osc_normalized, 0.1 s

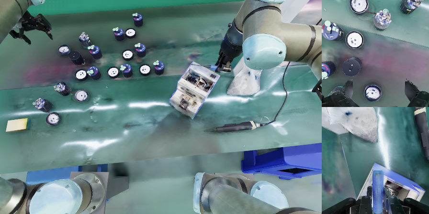R 464 -221 222, 6 4 -100, -99 14 -5, 22. L 620 534 200, 0 0 -100, -34 94 0, 87. Camera 82 -2 764, 37 1 -93, 1 -100 -1

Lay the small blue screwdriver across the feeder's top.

[0.010, 0.013, -0.035, -0.010, 0.019, -0.129, 1.00, 0.000, 0.000, 0.000, 0.000, 0.000, 0.000, -1.00]
